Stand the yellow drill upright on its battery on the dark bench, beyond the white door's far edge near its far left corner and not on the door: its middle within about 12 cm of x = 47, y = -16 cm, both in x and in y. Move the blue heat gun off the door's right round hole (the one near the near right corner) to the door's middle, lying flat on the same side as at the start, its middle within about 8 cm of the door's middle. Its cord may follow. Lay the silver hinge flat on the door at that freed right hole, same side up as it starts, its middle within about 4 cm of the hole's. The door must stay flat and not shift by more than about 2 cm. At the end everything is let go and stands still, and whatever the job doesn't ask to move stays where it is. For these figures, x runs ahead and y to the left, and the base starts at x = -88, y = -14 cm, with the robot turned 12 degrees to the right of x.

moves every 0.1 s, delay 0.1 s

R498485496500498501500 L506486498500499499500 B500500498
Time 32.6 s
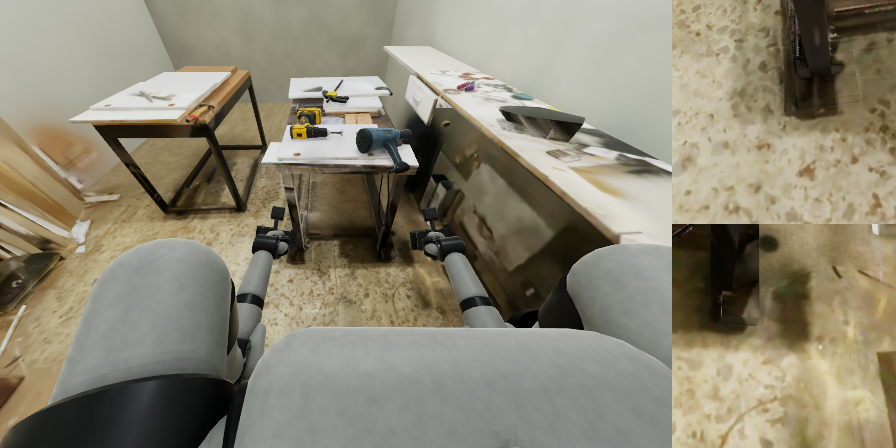C547 R587660385514566573598479501089e575605268 L446661386489568573598518498089e455606269

R499469493499496502500 L512470496499498497500
R498459492500494502500 L516461497500498497500
R498464490499494502500 L516462496500499497500
R500467487498495502500 L518465494499499497500
R501465488498495502500 L517466494499498497500e517505500
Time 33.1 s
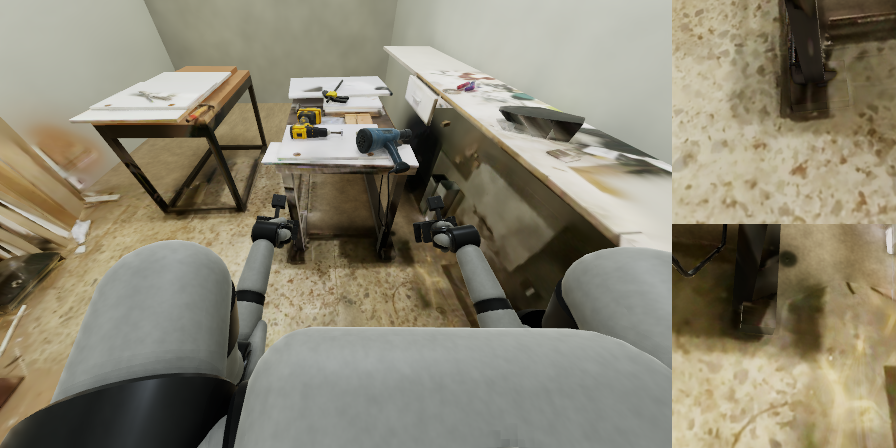C547 R584642382505567574598482509089e580604264 L451644384488569571599517500089e456606269

R499462490499494503500 L518465495500498496500e521505502
R499463490499494503500 L519464495500498495500
R498464489499494502500 L518465494499498496500
R497464489499494502500 L517464495499498496500
R497463490498494502500 L517460498501499496500
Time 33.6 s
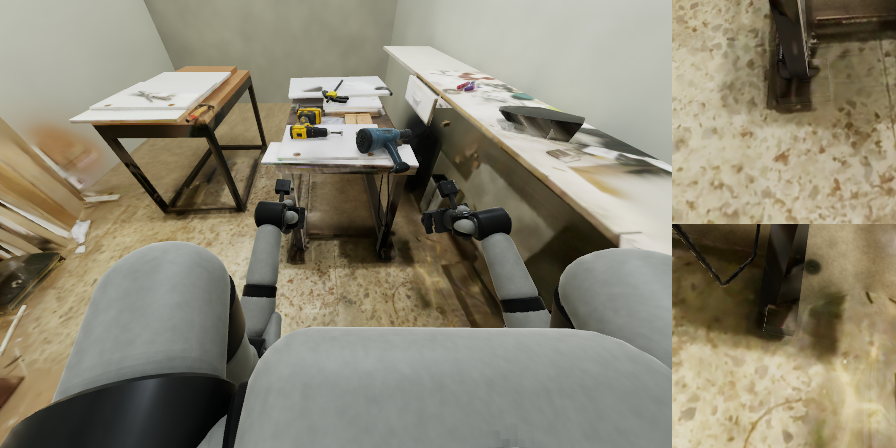C547 R582624377495569572597487519089e588601262 L459628381489572569599512503089e463607271

R498461491499494502500 L517459498501499496500
R497458492500494502500 L518461496500498497500e522496515
R497457493500494502500 L518461496500498496500e524494517
R496459492499494502500 L519460497500499495500
R496458492500494502500 L517460497500499496500
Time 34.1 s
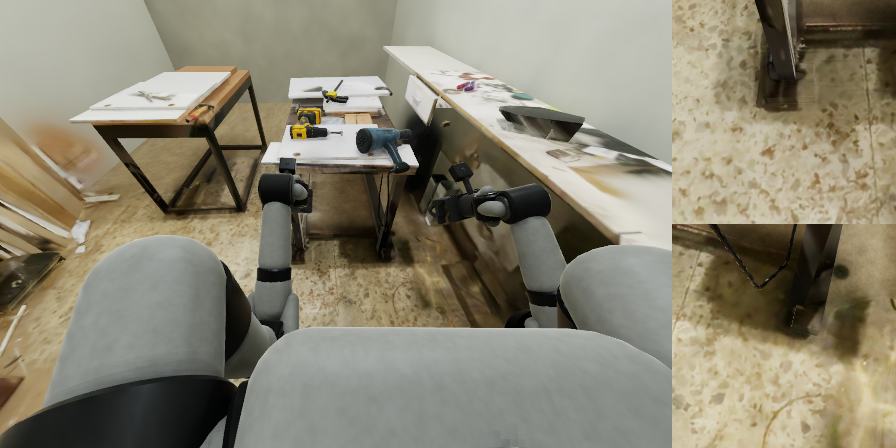C547 R581607372485570570596492528089e594595263 L467610379490573568600508506089e470603277

R495456491499494502500e518459497 L515459495500498497500
R496454490499494501500e519455496 L515458497503498497500
R501469494500497499500 L509471496498499497500
R500467494500497500500 L512473495499499497500
R498479495499497501500 L507479495497499498500
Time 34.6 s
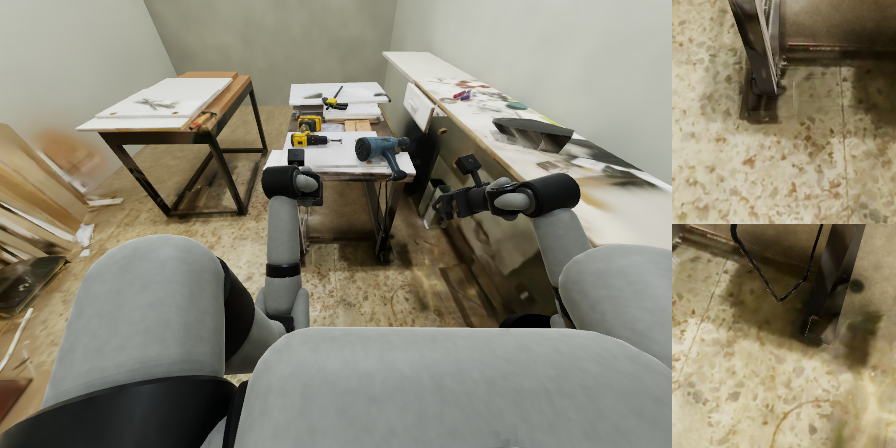C548 R581600365479570568593495535089e601588257 L474602374490572569599506508089e476601275

R497471493499496502500 L511475495499499497500
R499479495499497501500e511462491 L507479496497499497500
R499470494500496501500e514458492 L511474495497499496500
R499463492499495501500 L513467496501498497500
R500473493499497501500 L511474495498500497500
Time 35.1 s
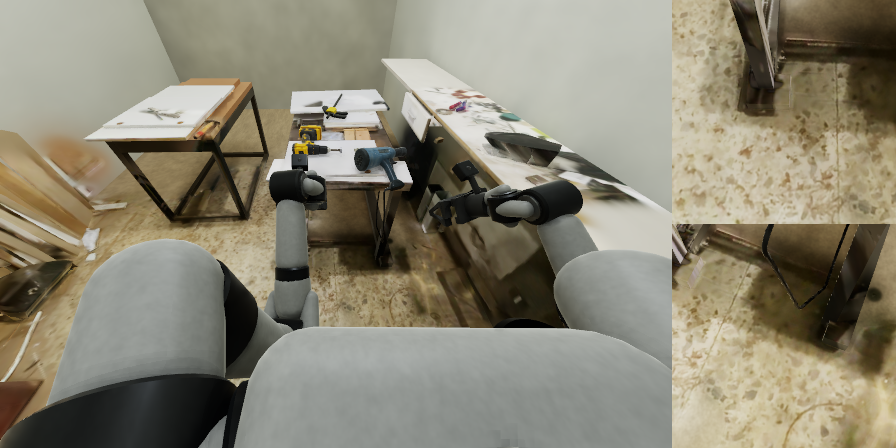C547 R576603363473570566591497541089e601588255 L474606373490573567599505510089e478602274

R498470494499496501500 L510470495497499496500
R496465490499495502500 L511466495501497497500
R497470494500496501500 L509474495497499497500
R498483498e509471495 L505485498497501497500
R498496497e507482497 L498494499
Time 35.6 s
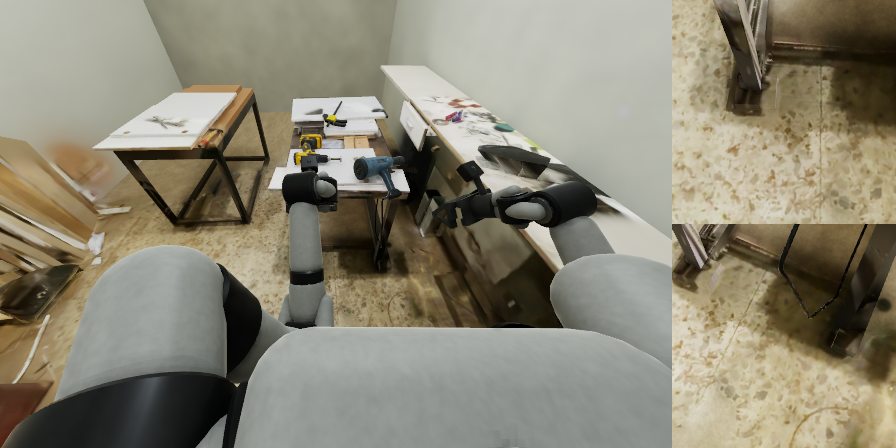C547 R576604359467569564589499546089e605588251 L481608371492574567599502511089e485605272

R501499498 L499498498
R502499499
hold
hold
hold
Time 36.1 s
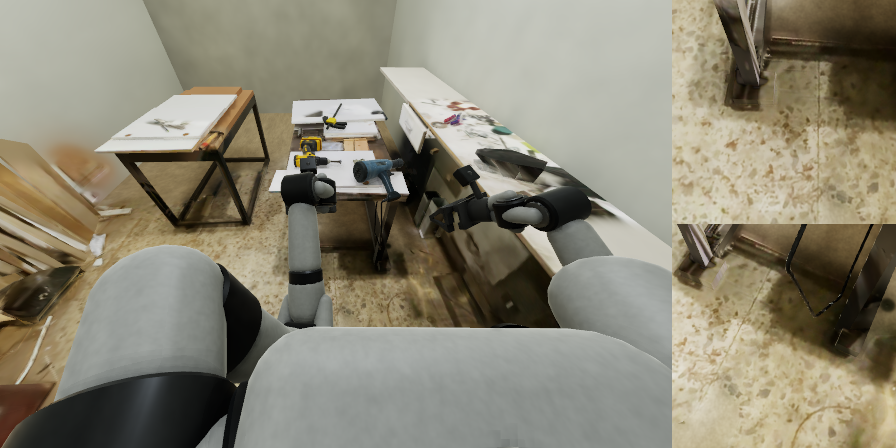C547 R576603361467570563588499548089e607584253 L481607372491575566599501512089e486601273

B505502500
B509503499
B514505498
B517507498
B518507498
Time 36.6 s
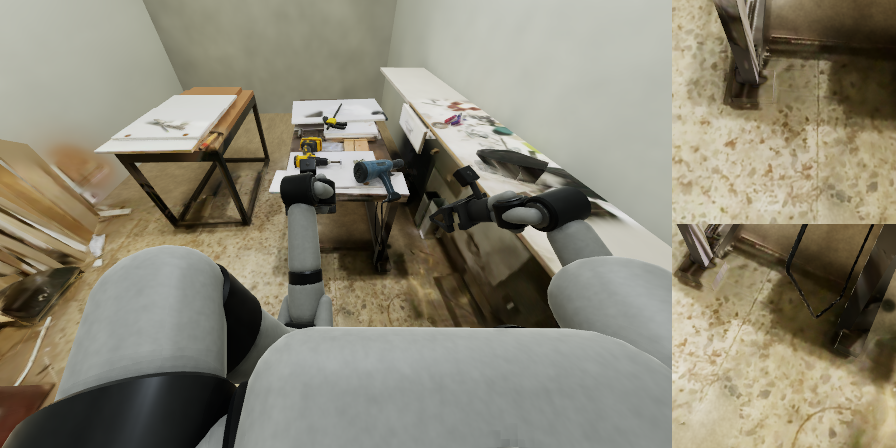C547 R578603362467570563588499547089e608583254 L484607374492575565599501510089e487601275

B518507498
B518507498
B518507498
B518508498
B518508498
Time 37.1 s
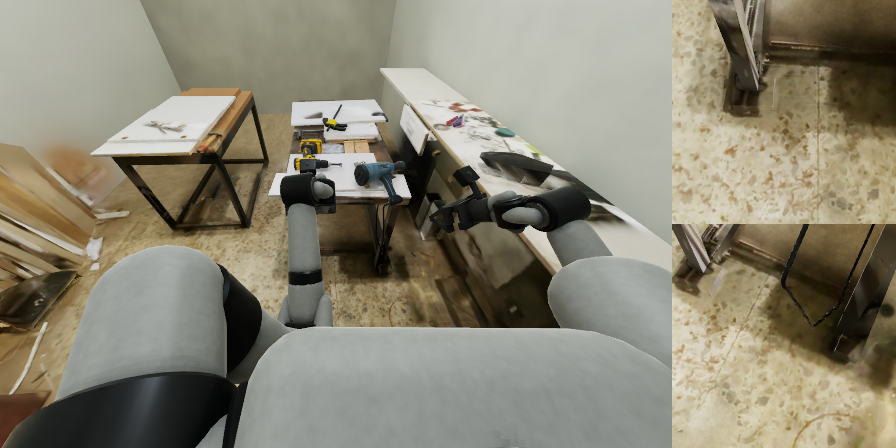C547 R576607360467570563588499547089e607588252 L482611372492575565599501511089e486605272

B518508498
B518507498
B518507498
B519507498
B519507498
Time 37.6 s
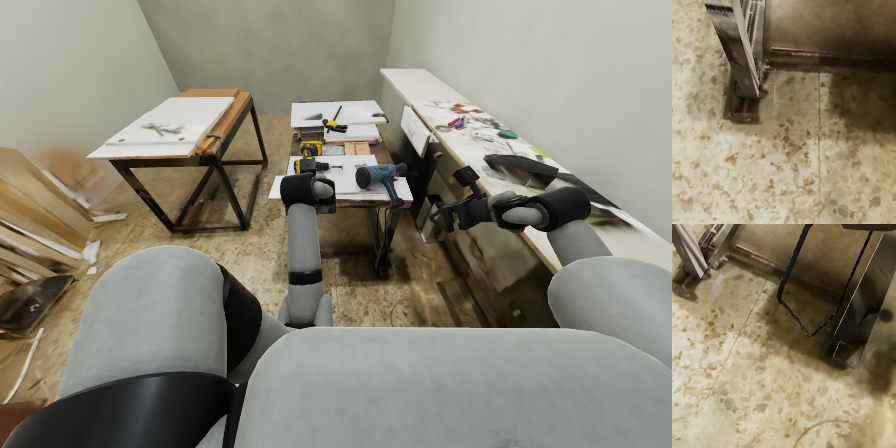C547 R577604361467570563588499547089e608584252 L482608372492575565599501511089e486602273

B519508498
B518508498
B518508498
B518507498
B518507498
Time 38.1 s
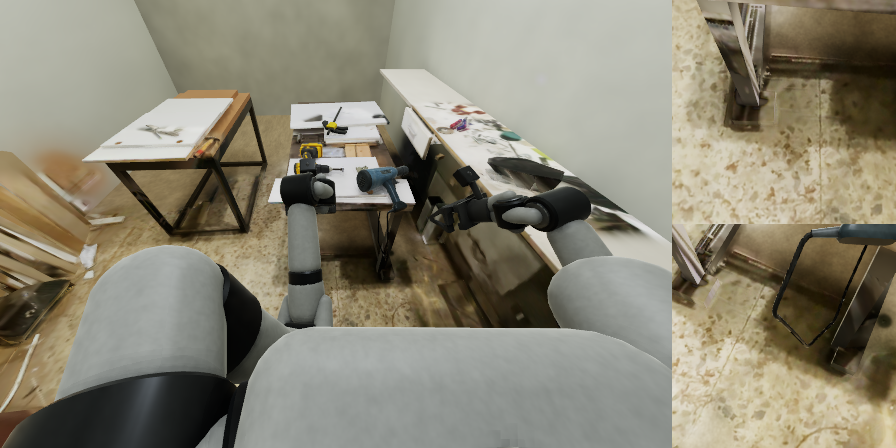C547 R574606362467570563588499547089e604586253 L479610373492575565599501511089e483603274

B518507498
B518507498
B518507498
B518507498
B518508498
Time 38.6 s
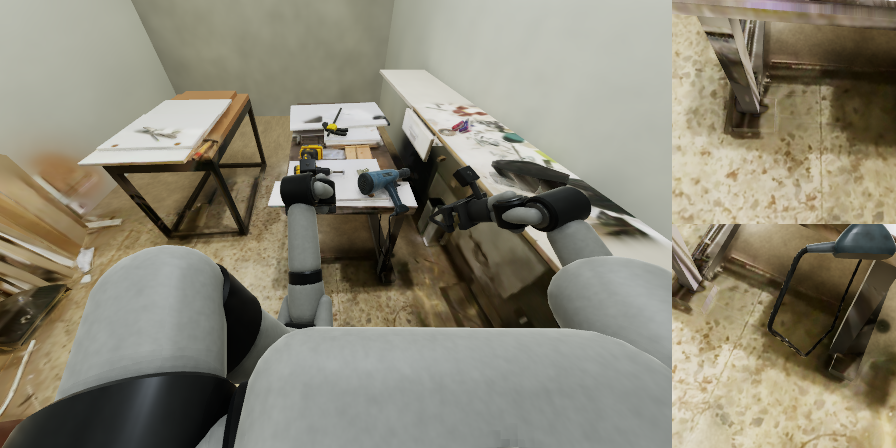C547 R576603363467570563588499547089e606583254 L481607374492575565599501511089e485601275

B518508498
B518508498
B518507498
B518507498
B518507498
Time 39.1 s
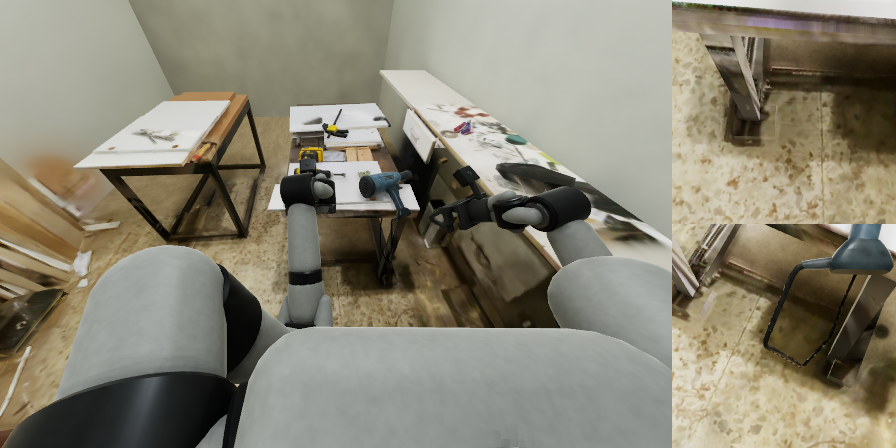C547 R576606361467570563588499547089e606587253 L482610373492575565599501510089e485604274

B518507498
B518508498
B519508498
B519508498
B519507498
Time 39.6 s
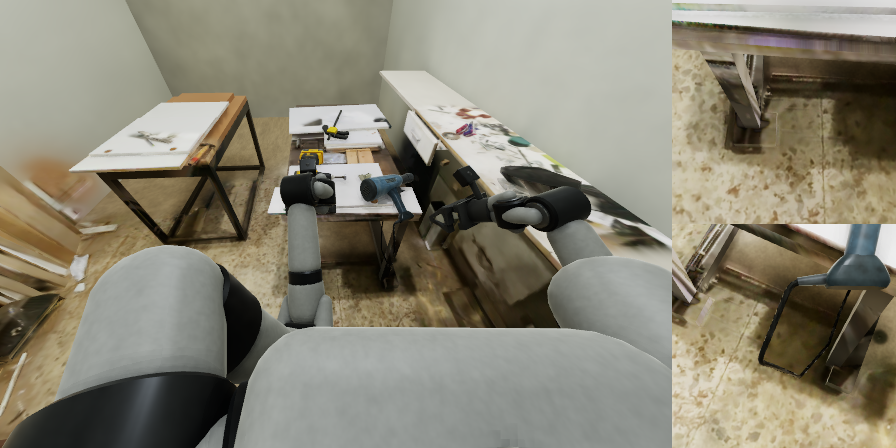C547 R575610362467570563588499547089e605591254 L480614374492575565599501511089e484608275

B518507498
B518507497
B518507498
B518507498
B518508498
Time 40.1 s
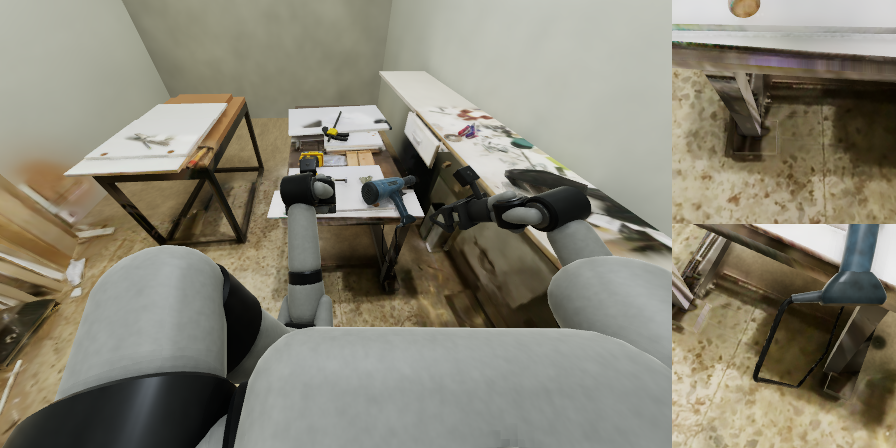C547 R574604361467570563588499547089e605585252 L480608372492575565599501511089e484602273

B518508498
B518508498
B518507498
B518507498
B518507498
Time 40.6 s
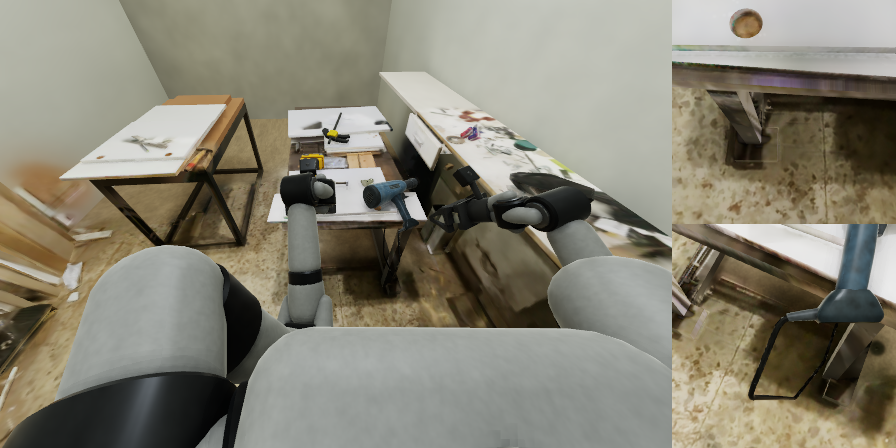C548 R580608358467570563588499547089e610588250 L485612370492575565599501511089e489605270

B518507498
B518508498
B518508498
B518508498
B518507497
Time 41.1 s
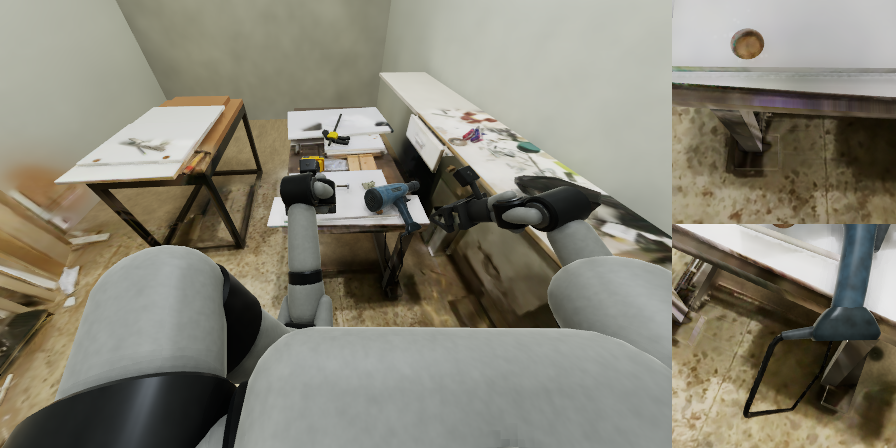C547 R577604360467570563588499547089e607584251 L482608371492575565599501511089e486602272

B518507498
B518507498
B518507498
B518507498
B518507498
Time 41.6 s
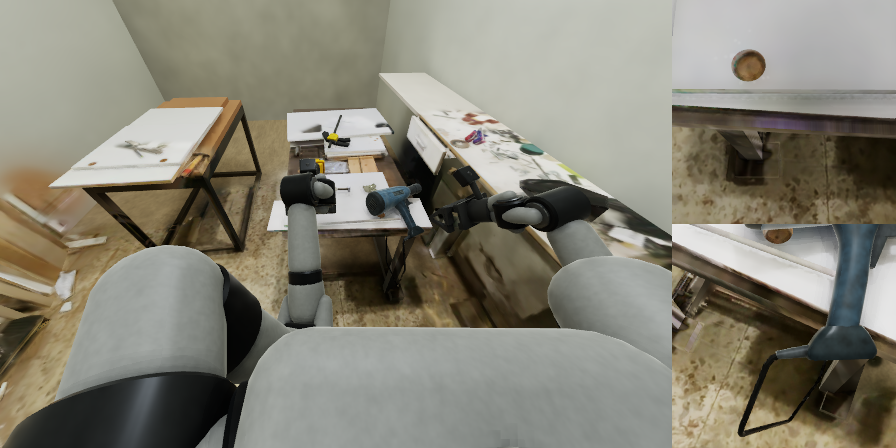C547 R577607361467570563588499547089e608587252 L483611372492575565599501511089e486605273

B518508498
B519508498
B519508498
B519508498
B518507498
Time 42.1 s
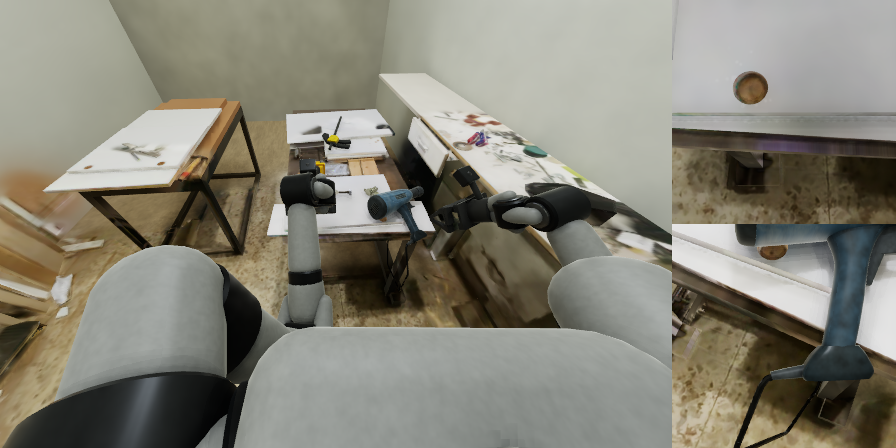C547 R577606361467570563588499547089e607586253 L482610373492575565599501511089e486604273

B518507498
B518507498
B518507498
B518508498
B518508498
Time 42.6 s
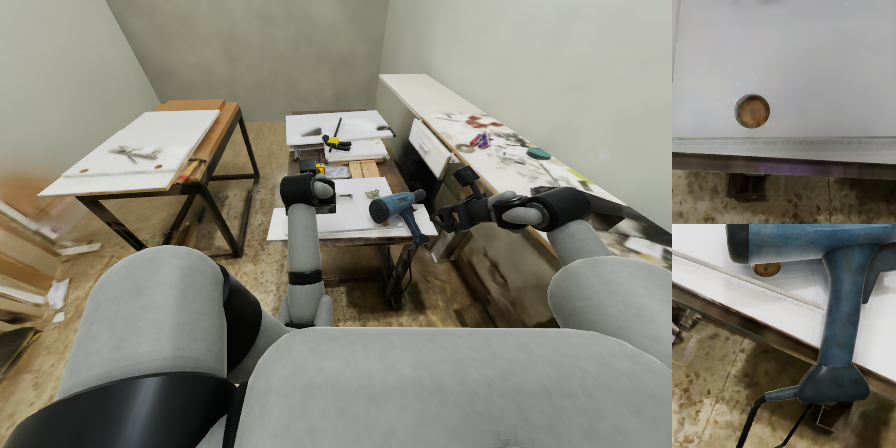C547 R576606359467570563588499547089e606587251 L481610371492575565599501511089e485604272

B518508498
B518507497
B518507498
B518507498
B518507498
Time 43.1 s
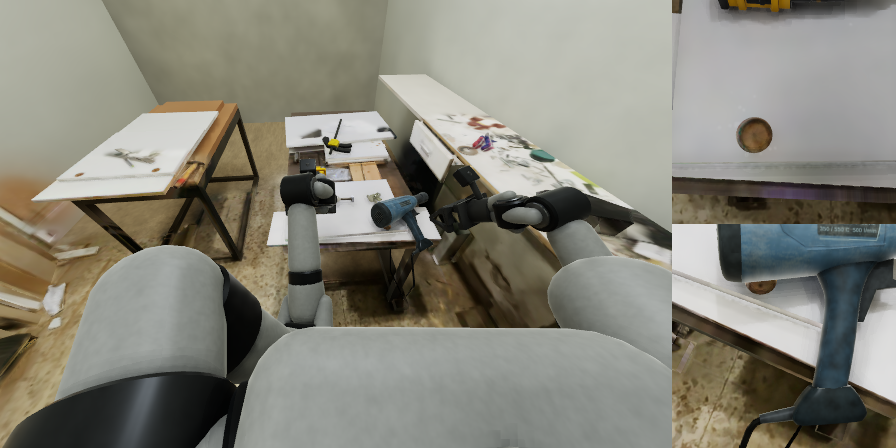C547 R578606361467570563588499547089e609586253 L483610372492575565599501511089e488604273

B518508498
B518508498
B518508498
B518507498
B518507498
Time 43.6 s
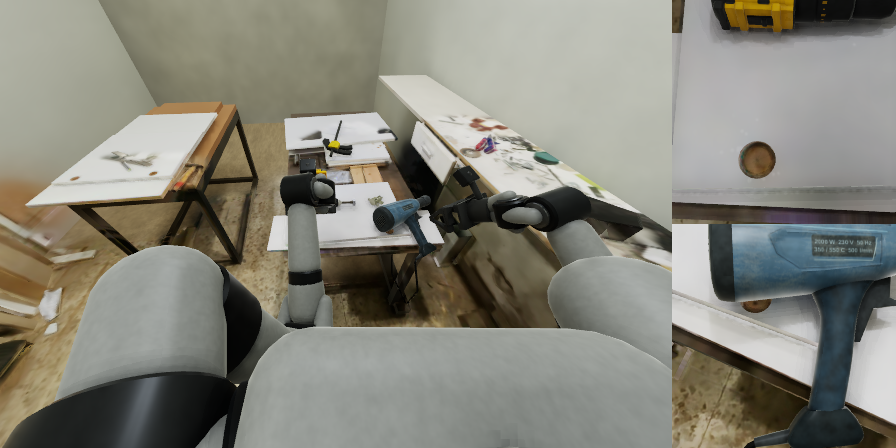C548 R577607362467570563588499547089e608587253 L482611373492575565599501511089e486604274

B518507498
B518507498
B518508498
B518508498
B518508498
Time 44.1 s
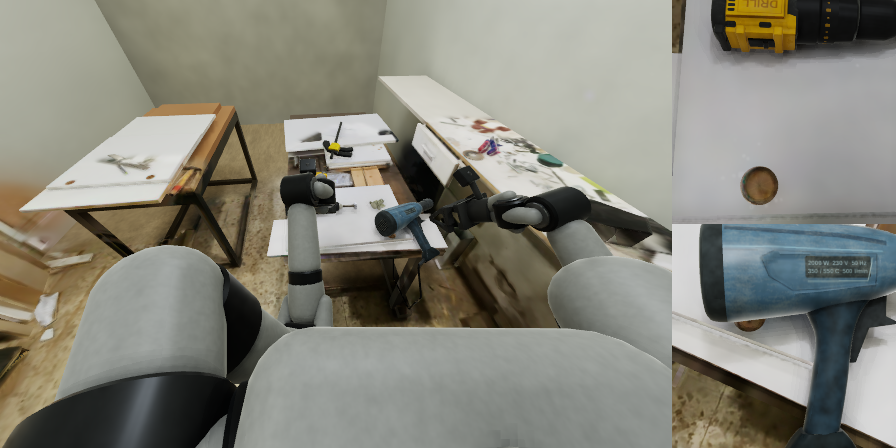C546 R574607367467570563588499547089e605588259 L479611378492575565599501511089e484605279

B518507497
B518507497
B518507498
B518507498
B519508498
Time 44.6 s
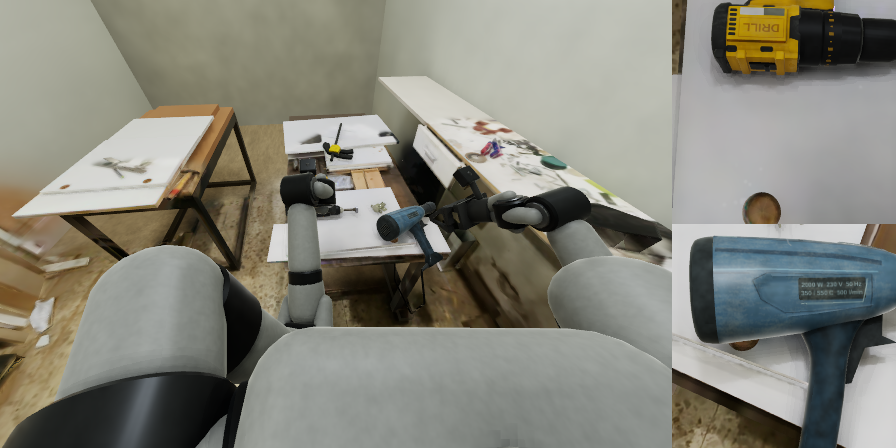C547 R577609359467570563588499547089e607590251 L482613371492575565599501510089e486607272

B519508498
B518508498
B518508498
B518507498
B518507498
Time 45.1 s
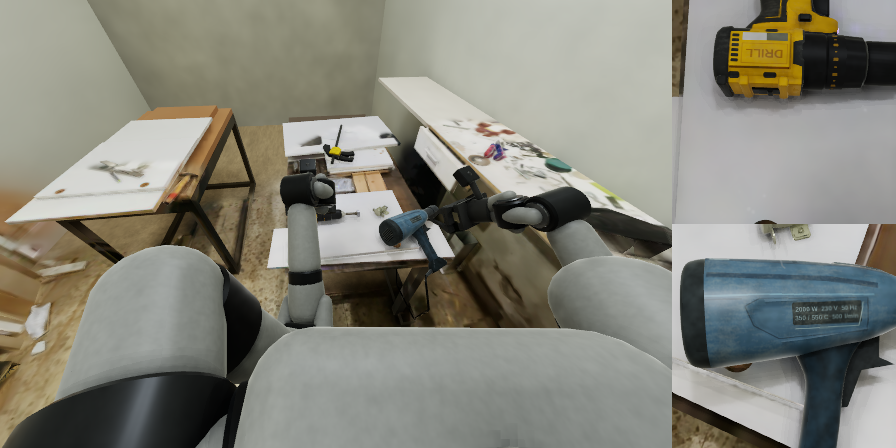C547 R576605360467570563588499547089e607586251 L481609371492575565599501511089e485603272

B518507498
B518507498
B518508498
B518508498
B518508498
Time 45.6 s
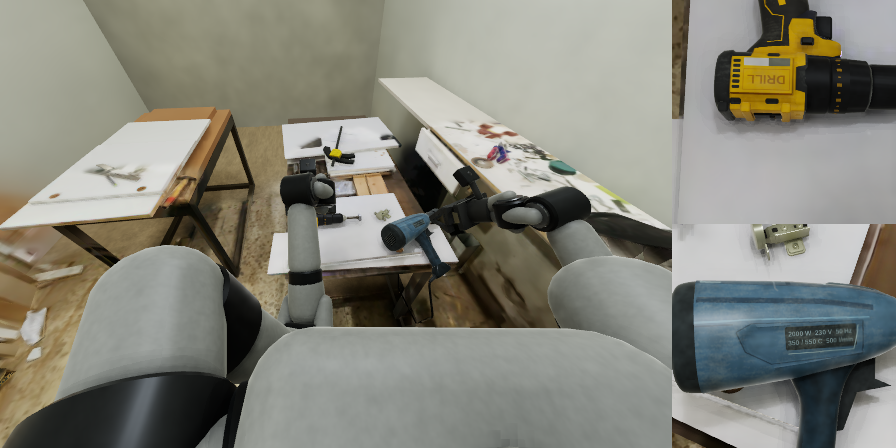C547 R573606360467570563588499547089e603586252 L478610372493575565599501510089e482604273

B518507498
B518507498
B518507498
B518507498
B518508498
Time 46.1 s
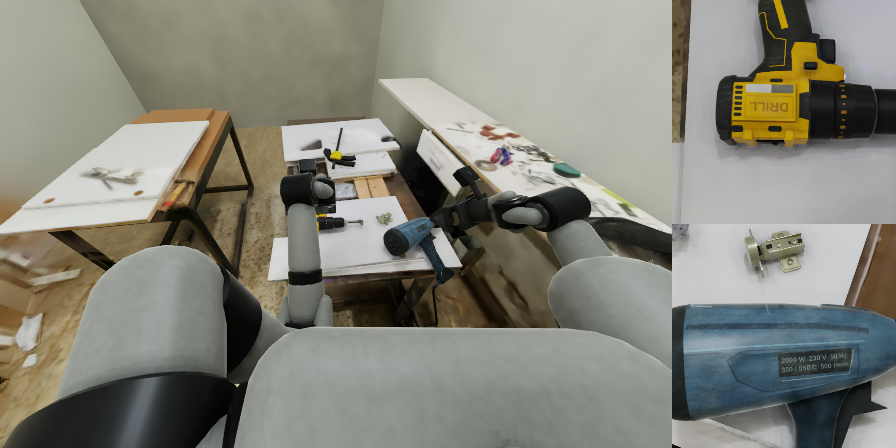C547 R573606361467570563588499547089e604586252 L479610373492575565599501511089e483604273

B518508498
B518508498
B518508498
B519507498
B519507498
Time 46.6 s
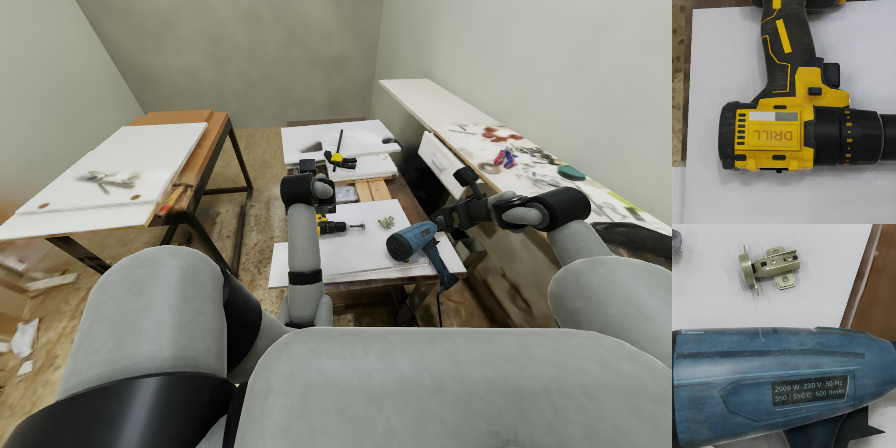C547 R577606362467570563588499548089e608586253 L482610373492575565599501511089e487604273

B518507498
B518507498
B518508498
B518508498
B518508498
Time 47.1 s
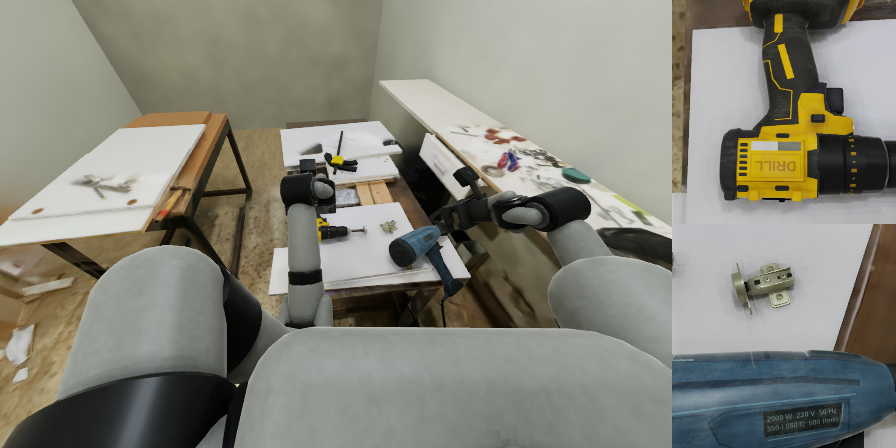C547 R576606356467570563588499547089e606587247 L481610368493575565599501510089e485604269

B518507498
B513505498
B509504499
B505502500
hold
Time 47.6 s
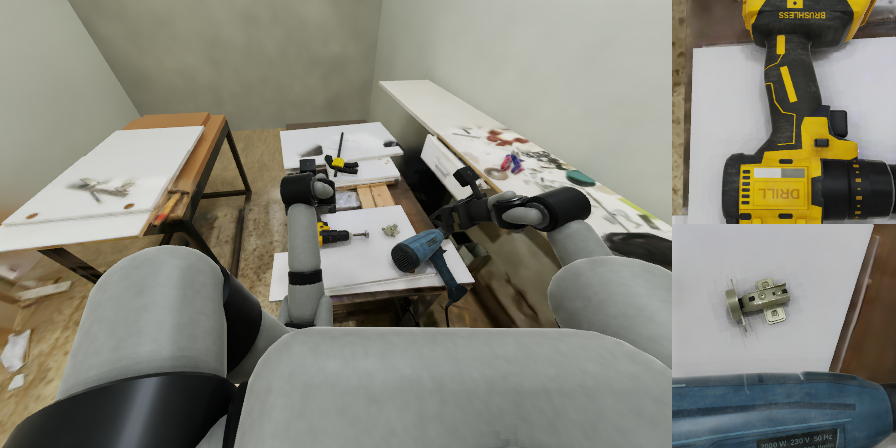C547 R577607359468570563589499546089e607588250 L483611371493575566600501510089e486605272

hold
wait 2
L500512508
L499525515
L498531517498500500500
L498530516e505497504
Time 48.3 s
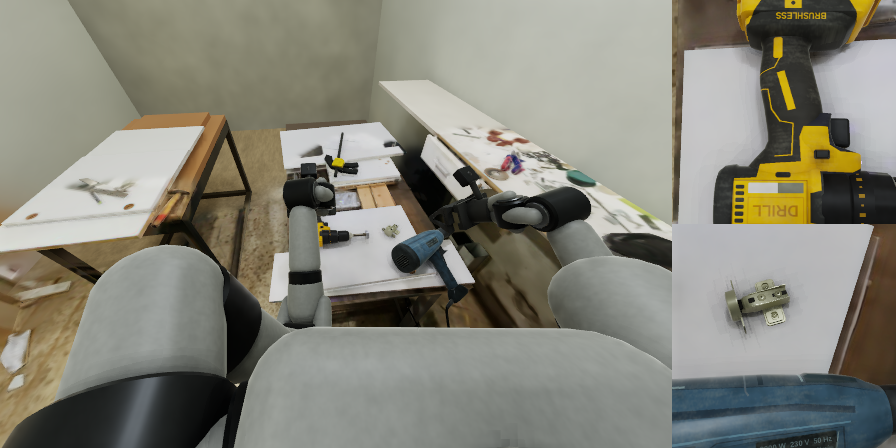C547 R577607359468570563589499546089e607588250 L483620375493577564600501510089e485605273

L499527519e509495505
L500525517499499500500
L500516510
L500510509
L500509511
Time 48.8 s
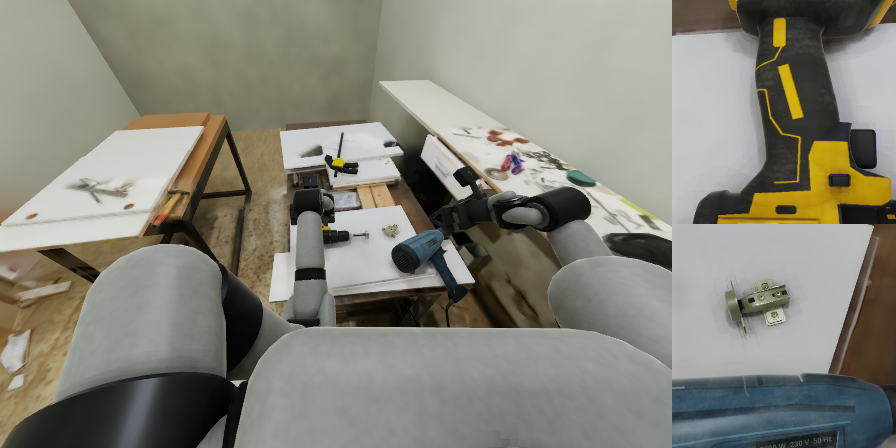C547 R577607359468570563589499546089e607588250 L482631381492577563599501510089e487604274

L500512510
L499510507e511495504
L500506507e513495504
L502504506
L501508504
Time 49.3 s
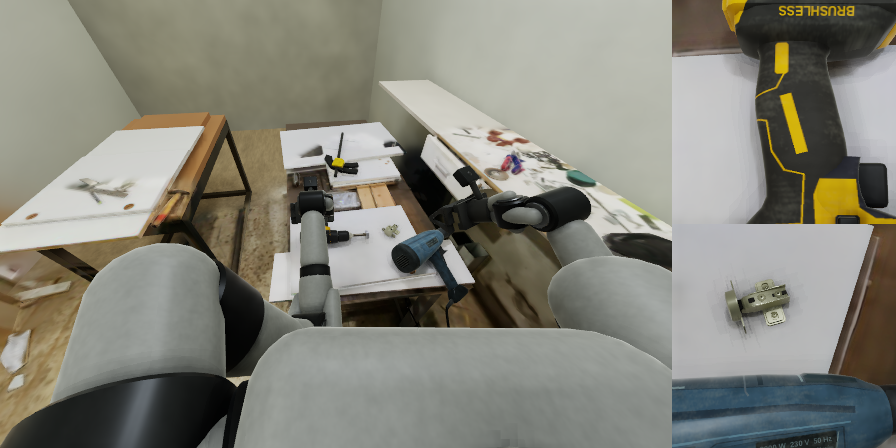C547 R577607359468570563589499546089e607588250 L482636385493577563599501510089e490603276

L498507504499500500500
L500505504
L501501506
L501500504e507496503
L500499502e507497501
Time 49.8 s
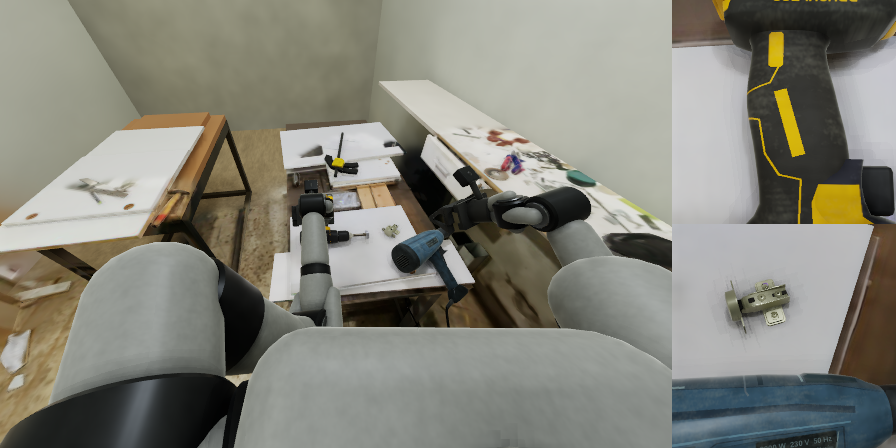C547 R577607359468570563589499546089e607588250 L481639386492578562599502510089e490602277

L501498502
hold
hold
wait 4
L499509508
L498518516
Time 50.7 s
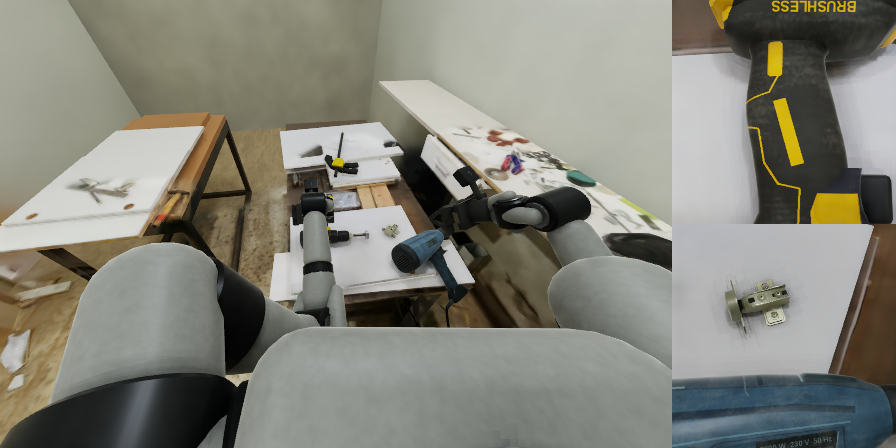C547 R577607359468570563589499546089e607588250 L482641388493578563599501510089e491601279

L499520518
L501511519
L501506517
L500501510
L500501507
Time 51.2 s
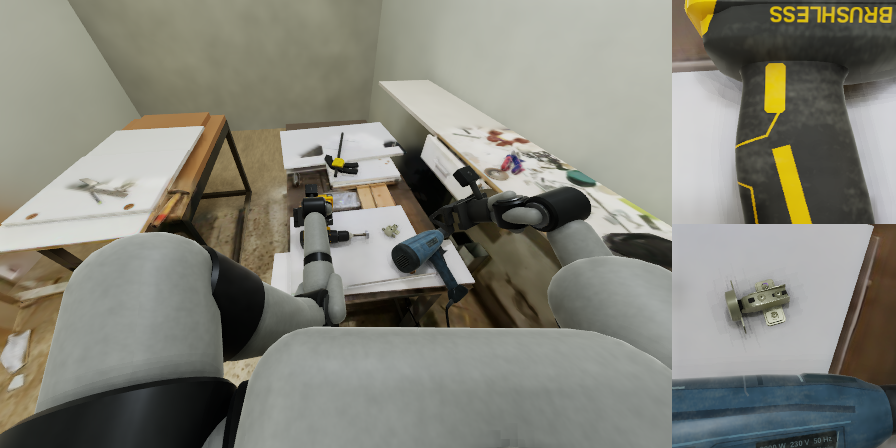C547 R577607359468570563589499546089e607588250 L481649394492578562599501510089e491597284

L500502508
L499504508
L499501508
L500500507
L500501507
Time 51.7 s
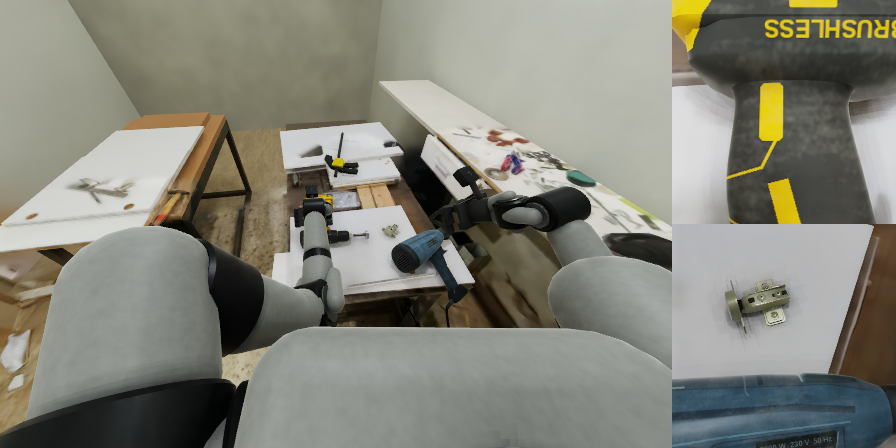C547 R577607359468570563589499546089e607588250 L481652397493578562600501510089e491595287

L500502507
L499500505
L499496504
L500496502
L499497501
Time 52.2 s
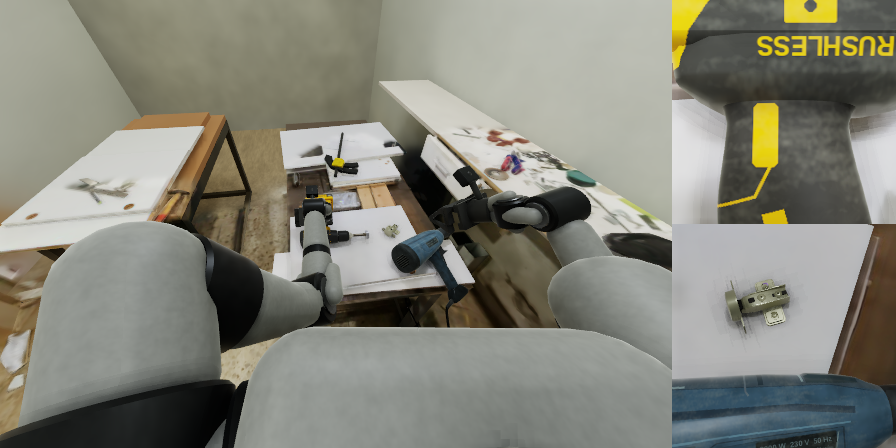C547 R577607359468570563589499546089e607588250 L481654399493578562600501509089e490593289

L499497501
L499497501
L499497501
L500498501
L500498501
hold
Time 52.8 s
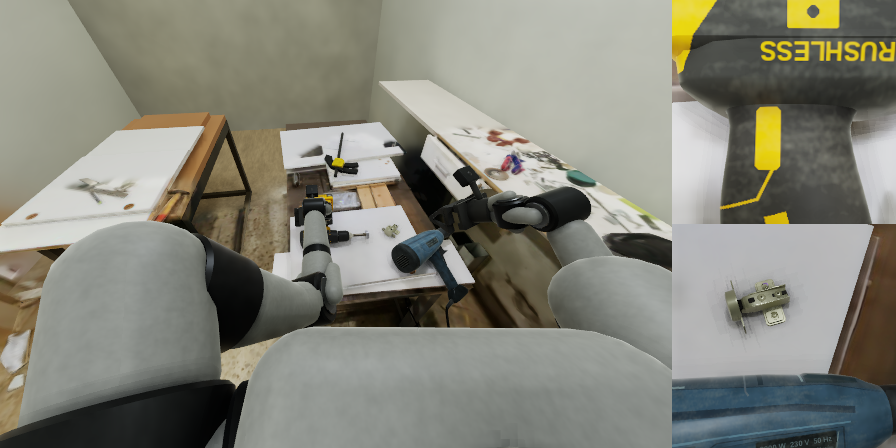C547 R577607359468570563589499546089e607588250 L481653399493578562599501510089e490593289

hold
hold
hold
L500499500500499500460
L500499500500499500460
L500499500500500499460
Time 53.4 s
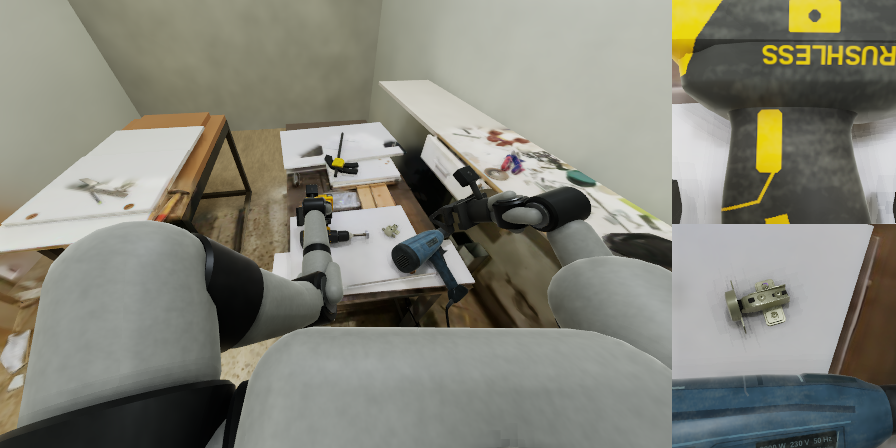C547 R577607359468570563589499546089e607588250 L481653399493578563599501511065e490593289

L499500499500501500460
L500500499500500500460
L499502498499500500460
L500501498499500500460
L502480500500502502490
